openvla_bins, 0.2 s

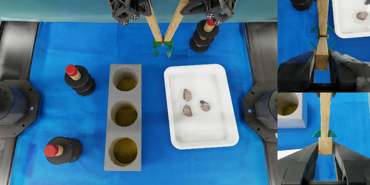R 112 -206 454, -64 20 74, 3 -96 28, 16. L 26 -207 459, 65 23 72, -3 96 -28, 16. Camera 676, -1 -29 -96

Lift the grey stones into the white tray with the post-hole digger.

118 115 132 128 128 128 0 118 115 132 128 128 128 0
